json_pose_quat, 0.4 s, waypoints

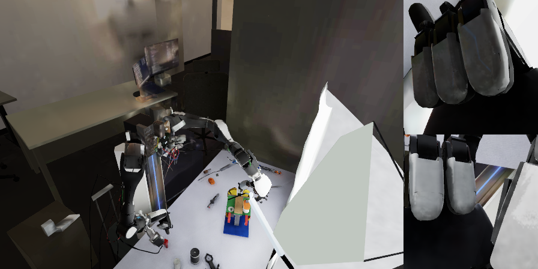R 262 -306 84, 17 1 -99, 7 -100 0, 33, tips 33 104 75, 35 45 80, 22 77 10, 38 76 -3, 52 74 -17. L 531 41 207, -38 -31 -87, 87 21 -45, 68, tips 29 -114 77, 30 -20 80, 21 -71 12, 36 -70 -1, 51 -70 -13. Camera 782 -809 1092, -45 72 -53, 85 53 0
{"right": {"position": [0.262, -0.306, 0.084], "rotation": [0.001, -0.996, -0.035, -0.085], "gripper": 0.033, "thumb": [0.033, 0.104, 0.075], "index": [0.035, 0.045, 0.080], "middle": [0.022, 0.077, 0.010], "ring": [0.038, 0.076, -0.003], "little": [0.052, 0.074, -0.017]}, "left": {"position": [0.531, 0.041, 0.207], "rotation": [0.061, -0.578, -0.776, 0.247], "gripper": 0.068, "thumb": [0.029, -0.114, 0.077], "index": [0.030, -0.020, 0.080], "middle": [0.021, -0.071, 0.012], "ring": [0.036, -0.070, -0.001], "little": [0.051, -0.070, -0.013]}}

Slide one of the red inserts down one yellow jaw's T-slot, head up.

{"right": {"position": [0.263, -0.307, 0.042], "rotation": [0.001, -0.995, -0.042, -0.087], "gripper": 0.039, "thumb": [0.033, 0.103, 0.075]}, "left": {"gripper": 0.070}}
